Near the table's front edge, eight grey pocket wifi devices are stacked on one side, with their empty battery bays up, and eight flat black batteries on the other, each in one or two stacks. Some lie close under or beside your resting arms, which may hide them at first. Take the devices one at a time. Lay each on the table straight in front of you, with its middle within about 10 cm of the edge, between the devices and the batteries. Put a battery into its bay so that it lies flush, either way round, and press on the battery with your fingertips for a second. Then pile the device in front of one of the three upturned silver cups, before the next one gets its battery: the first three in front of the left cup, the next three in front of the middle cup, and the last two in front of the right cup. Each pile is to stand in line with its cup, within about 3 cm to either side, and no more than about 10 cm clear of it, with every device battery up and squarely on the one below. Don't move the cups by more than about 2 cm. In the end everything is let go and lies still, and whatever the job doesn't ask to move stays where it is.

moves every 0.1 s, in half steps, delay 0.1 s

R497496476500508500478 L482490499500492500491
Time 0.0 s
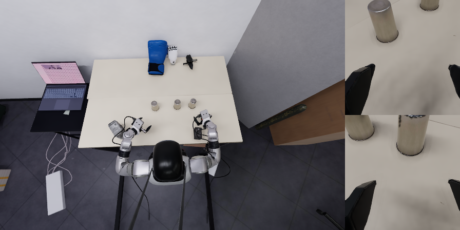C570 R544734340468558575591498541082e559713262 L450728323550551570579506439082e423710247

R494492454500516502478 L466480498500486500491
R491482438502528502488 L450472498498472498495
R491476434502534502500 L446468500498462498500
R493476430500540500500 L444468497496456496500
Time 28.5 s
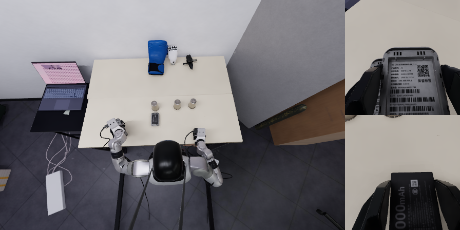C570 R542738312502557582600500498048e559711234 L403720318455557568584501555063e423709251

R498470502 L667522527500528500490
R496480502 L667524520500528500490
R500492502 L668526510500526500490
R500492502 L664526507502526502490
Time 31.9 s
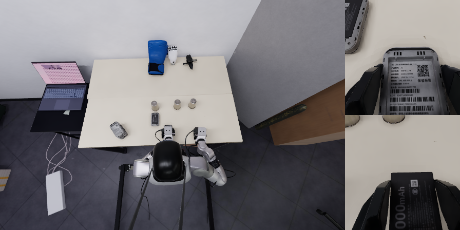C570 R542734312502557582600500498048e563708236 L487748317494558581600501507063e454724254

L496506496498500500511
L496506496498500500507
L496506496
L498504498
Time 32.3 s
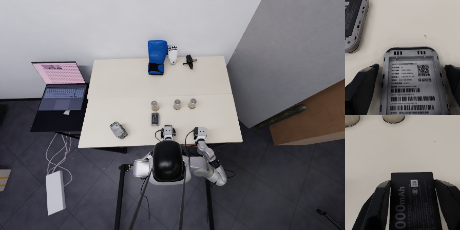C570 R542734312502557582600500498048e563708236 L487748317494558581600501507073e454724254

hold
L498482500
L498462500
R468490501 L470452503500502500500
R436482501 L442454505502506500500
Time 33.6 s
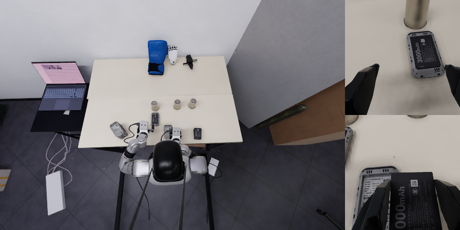C570 R500739313495557582600505503048e537725253 L452728320505558581600501494073e426713251

R432508501502492506490 L472490505
R432512497502492508490e467504517 L472488505e486486497
R452506498502494504490e481502515 L476492503e488490497
R470506499504494500490 L490496504
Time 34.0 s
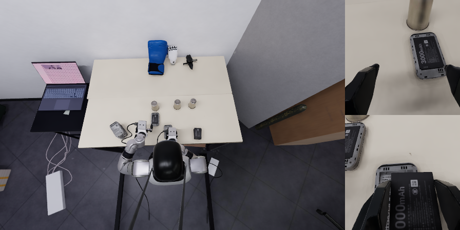C570 R493741313493557582600506504048e534725255 L450727320505558581600500493073e425711250

R468500499502494504490e489500512 L490498504e498498502
R474500495e493500512 L490498504e498498502
R466500498502496504490 L490496504
R468502499502496504490 L490498504
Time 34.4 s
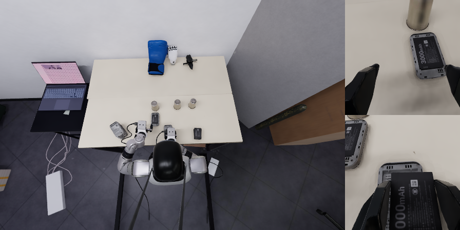C570 R491743313492556582600506505048e534725257 L449727320505558581600500493073e425711250

R476500497 L494498502
R488494499
R488492499
R488492499
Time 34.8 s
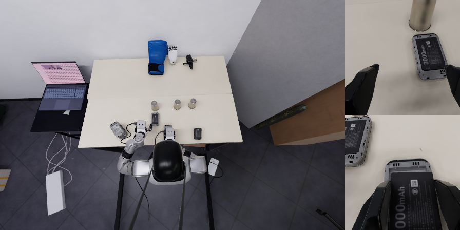C570 R489744313492557582600507505048e533725258 L448727320505558581600500494073e425711250

R488492499
R490492500
R494494500
R496496500
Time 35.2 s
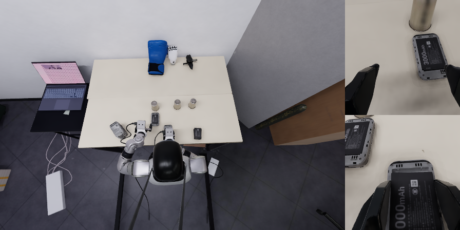C570 R488743313491556582600507506048e533725258 L448727320504558581600500494073e425711250

hold
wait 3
R495498518504502500490
R490496534508504500490
R493502528506504500490
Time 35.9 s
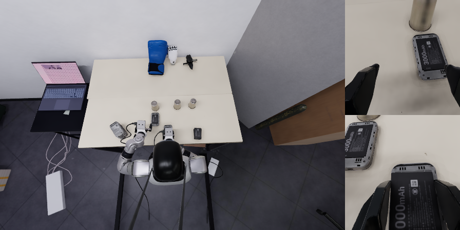C570 R486742314490554583599508507048e532725258 L448727320504558581600500494073e425711250

R503506512
R510508500
R510508494
R512510493
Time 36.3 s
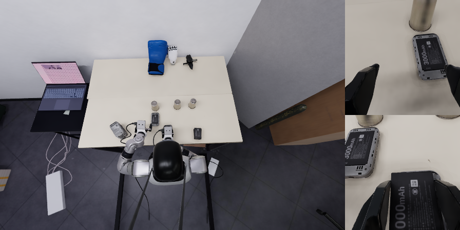C570 R486743316491553584600508506048e531725260 L448727320504558581600500494073e424711250

R510508492
R508504494e506502490 Le498498502
R508504494e504502490
R508506492
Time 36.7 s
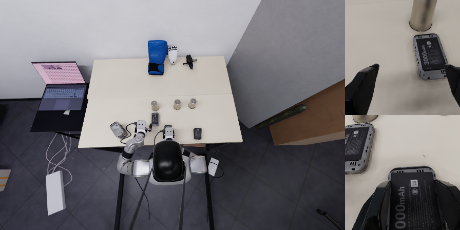C570 R487744315491553584600508506048e532725258 L448727320504558582600501495073e424711250

R506506494
R504502498
R502500500500500500514
R502502500500500500508
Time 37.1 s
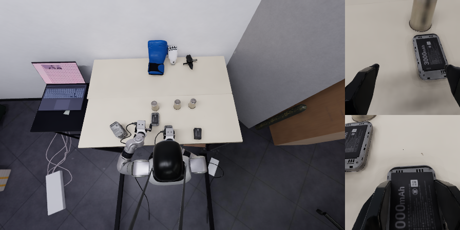C570 R488744315491553584600508506050e533725257 L448727320504558582600500494073e424711250

hold
R504502500
R502502500
R502502498
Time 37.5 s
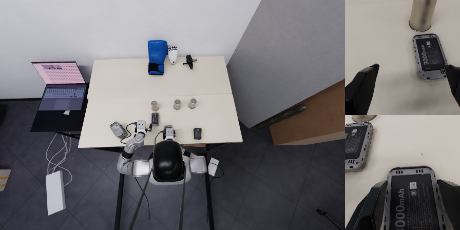C570 R488744315491553585600508506056e533725257 L448727320504558582600500494073e424711250

hold
R498498496492500490466
R498498496492500490466e487500511 Le500500502
R496496492487498481480
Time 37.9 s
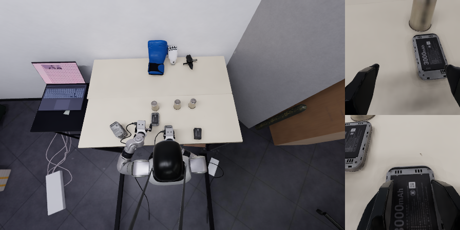C570 R488744314492554584600505506035e532725257 L448727320504558581600500494073e424711250

R502504494491500486500
R500506496494500492500
R504516498
R502522500
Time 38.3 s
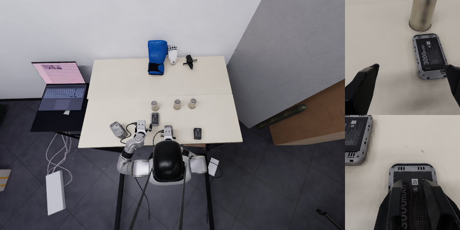C570 R488744313495558581600499506023e530725259 L448727320504558581600500494073e424711250

R500518500
R500514500
R500512498
R502512496
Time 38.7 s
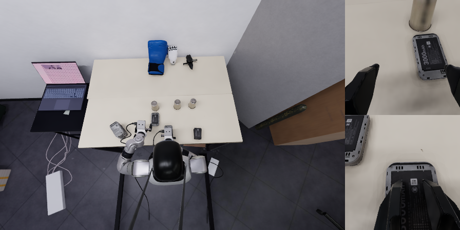C570 R488745314496557582600500505023e530725259 L448727320504558581600500494073e424711250

R502512496
R502512496
R502512496
R502512496
R502512496
R502510496
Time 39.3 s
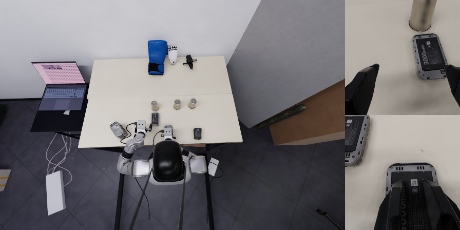C570 R488745314496556582600500505023e530725259 L448727320504558581600500494073e424711250

R502510496
R502510496
R502510496
R502510496
R502510496
R502510496
R502510496
R502510496
R502510496
R502510496
R502488496
R502466496
R546456498496500500537
R590452508500502502537
R630450510502504502524 L532512497500496500500
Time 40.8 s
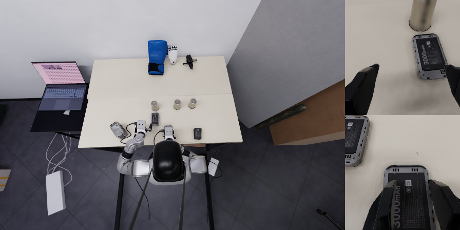C570 R492741314497558581600497506045e533724259 L448727320504558581600500494073e425712250

R636442508502506506506e582484466 L564526493500492500500
R646440509502506506500e588472460 L609540489500486500500
R650438509504506506500 L629548486502480504500
R652458505506506502500 L645552484502486504500
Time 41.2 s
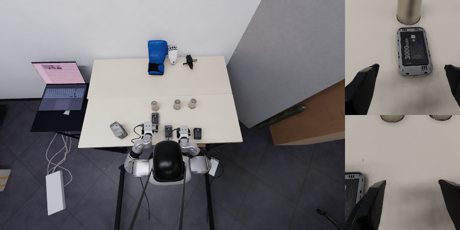C570 R518734314500560580600497502060e549720252 L461733319501559581600497501073e435718252

R646476497506506506500 L643554482504494508500
R602500499508506504500 L611540487504500508500
R554494510512504503500e514474461 L564518493506504506500e538504502
R528510509510504498500 L544508496506504504500
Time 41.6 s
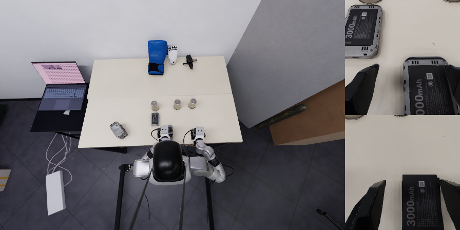C570 R539734312499561579600500501060e562710240 L483742316495560580600500506073e452724253

R520510503504504498500 L532500497
R516506501 L524498499
R510496504 L514492501
R510498502 L512490501
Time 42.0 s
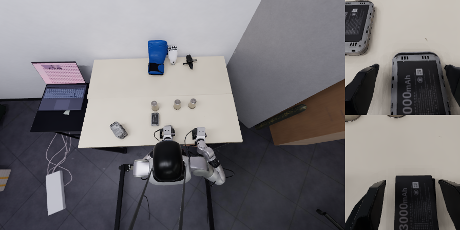C570 R540736312500560580600501500060e562709237 L486744315494559580600502506073e454724253

R510498502 L514490501
R510498502 L514490501
R508496502 L510492500
R506498502 L506494500
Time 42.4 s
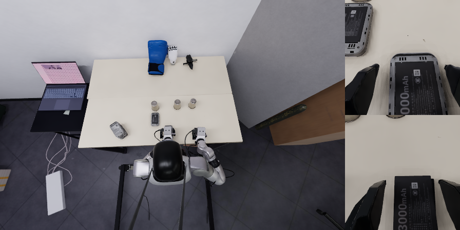C570 R541736312500559581600501499060e562709237 L487743316495558581600502505073e455724253

L504496500
hold
hold
hold
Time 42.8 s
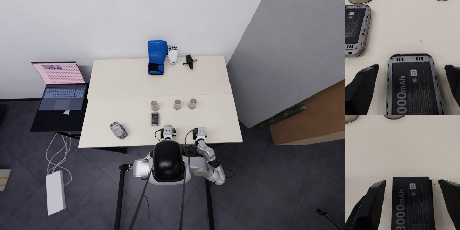C570 R541736312501559581600500499060e562709237 L487743315495558581600501505073e455724253

hold
L502522504
L504544506500498500500
L500540504
L496524500
L496508498
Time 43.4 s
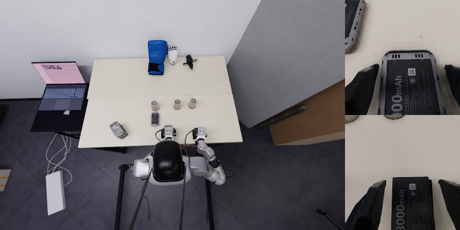C570 R541735312501559581600500499060e562709237 L488747317495557582600501505073e455724253

L496506496
L496506496498498502479
L496506496498498502479
L496504498498500502489
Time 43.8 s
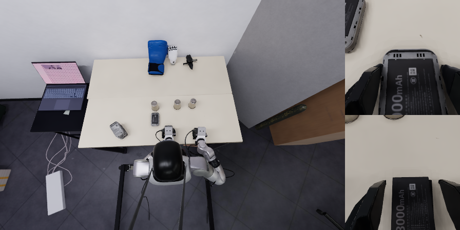C570 R541735312501559581600500499060e562709237 L488748317495557582600501506064e455725253

L496504498498500502490
L496504498498500500490
L498504498500500500490
L498484498
L498462498
L471454519
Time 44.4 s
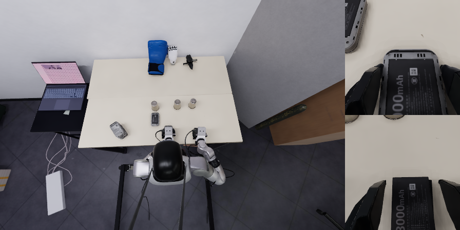C570 R541735312501559581600500499060e562709237 L487747316494558581600502506063e454724253

L448454542
L423456559
L417456562500504494490
L413474562500504494490
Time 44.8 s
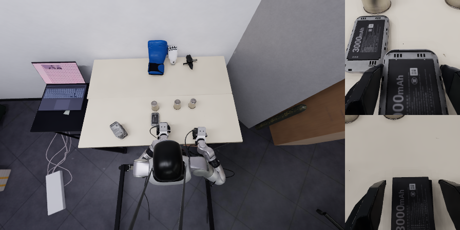C570 R541735312501559581600500499060e562709237 L477741322493558581600504506063e449723257

L413492558500506494490e445478518
L434510543
L457512532504500496490
L479502521506498496490
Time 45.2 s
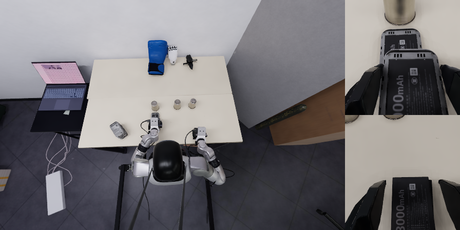C570 R541735312501559581600500499060e562709237 L464742330497561580600501502063e441720260

L487494515506496498490
L495488512506498498490
L494488510506498498490
L496486510506498498490
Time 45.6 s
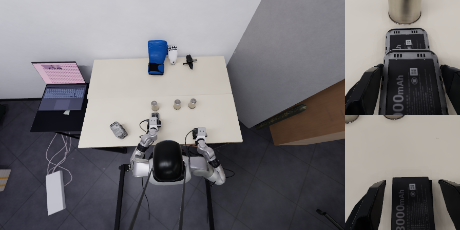C570 R541735312501559581600500499060e562709237 L462744331497560580600501503063e440720259

L496486510
L496488510
L500490508
L500492506
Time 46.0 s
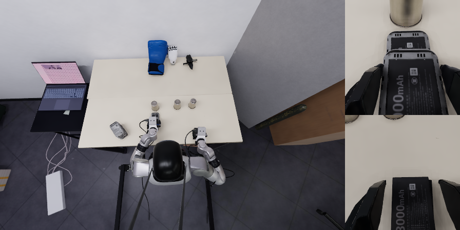C570 R541735312501559581600500499060e562709237 L462743331497559581600500503063e440720259

L500496502
hold
hold
hold
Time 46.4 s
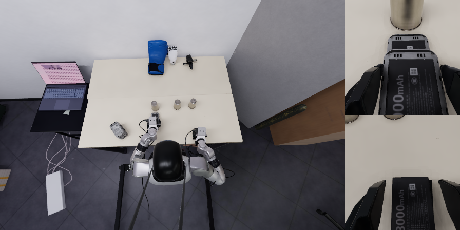C570 R541735312501559581600500499060e562709237 L462742332497558581600500504063e440719261

hold
L498500544502498498490
L496502590
L493510572
L491522524
L496522492
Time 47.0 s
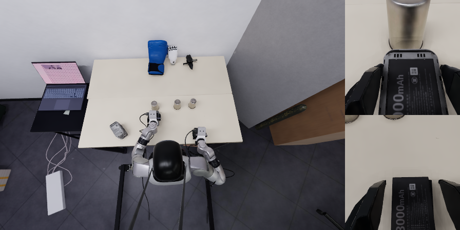C570 R541735312501559581600500499060e562709237 L461741343497557582600499504063e442717268

L502518490
L502514494
L502506498
L502504498500500500514
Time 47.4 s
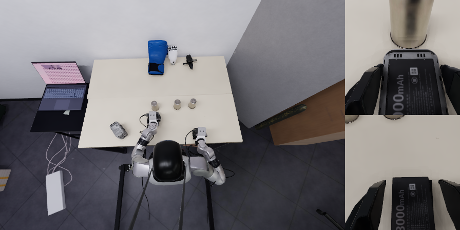C570 R541735312501559581600500499060e562709237 L461744342496557582600500505063e442718267

L502504498500500500511
L502504498500500500507
L504506496
L502506496
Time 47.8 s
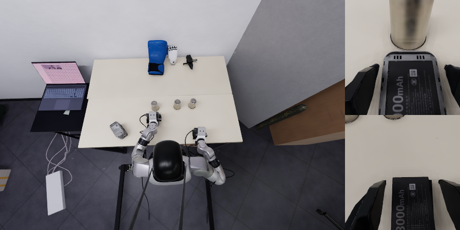C570 R541735312501559581600500499060e562709237 L461743342496556582600500505073e442718267

L500506496
L500484498
L500462500
L466452490500498498500
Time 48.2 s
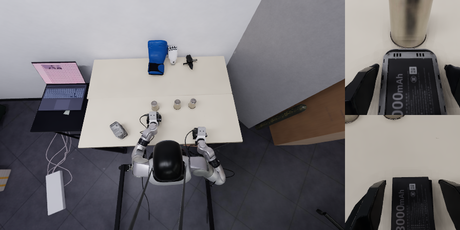C570 R541735312501559581600500499060e562709237 L461743342496557582600500505073e441718266

L433452483500496498500
L399452469500484498500
L390450461500476498500
L384446451500470498500
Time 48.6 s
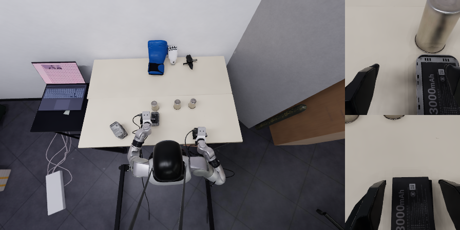C570 R541735312501559581600500499060e562709237 L448735338490557581599501511073e435716264

L384444445500468498500
L387446441500468496500
L385448437500468498500
L383454437500468498500e472482463
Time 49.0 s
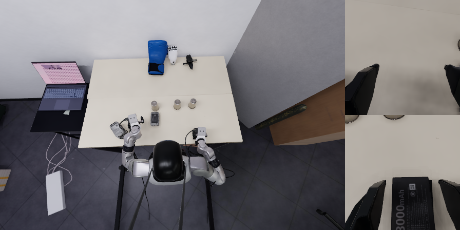C570 R541735312501559581600500499060e562709237 L427727328475558577595501531073e428713257

L381456437502468498500e472480463
L372476444502466498500
L366496450500466500500
L393510467500472500500
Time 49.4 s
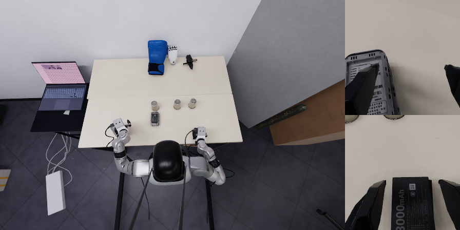C570 R541735312501559581600500499060e562709237 L407722318461558571588500548073e424710250

L419510478500478502500
L456504490500488502500
L474500493500494502500
L486496495
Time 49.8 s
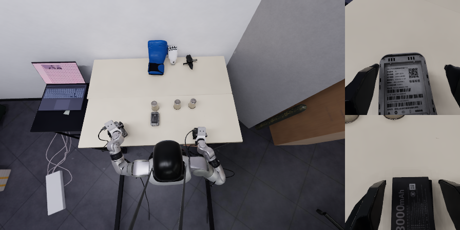C570 R541735312501559581600500499060e562709237 L396724315454559567582499557073e422709247

L488496495
L490494496
L490496496
L494498496
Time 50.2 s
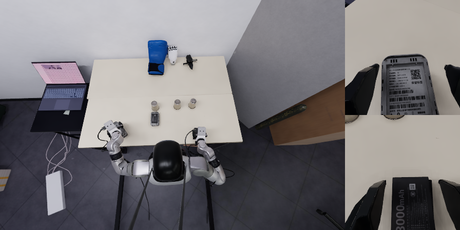C570 R541735312501559581600500499060e562709237 L395724315454558567582500557073e422709247

L496500498
hold
hold
hold
